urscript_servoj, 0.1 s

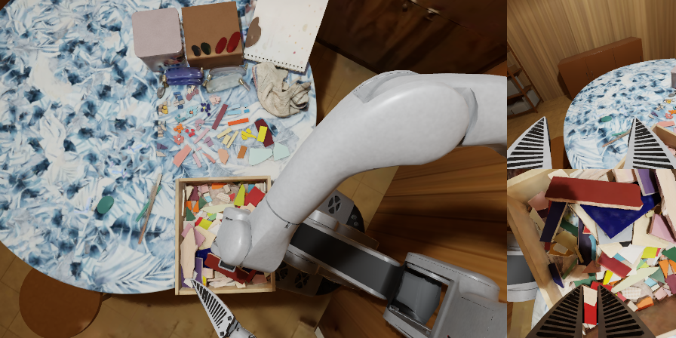R joints 33 -3 -123 -89 75 -55 27, 426 35 122, -1 -1 -100, 99 10 -1, 19. L joints 85 -4 21 -167 91 71 -70, 471 227 392, 93 -1 -37, -13 -95 -30, 119. Camera 429 -25 954, 5 -11 -99, -90 -44 0
servoj([0.5813, -0.0447, -2.1500, -1.5575, 1.3052, -0.9647, 0.4768]) # right
rq_move(214) # right
servoj([1.4907, -0.0654, 0.3632, -2.9094, 1.5935, 1.2348, -1.2239]) # left
rq_move(2) # left

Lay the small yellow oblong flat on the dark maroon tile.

servoj([0.5953, -0.0231, -2.1688, -1.5843, 1.2412, -0.9106, 0.5159]) # right
rq_move(210) # right
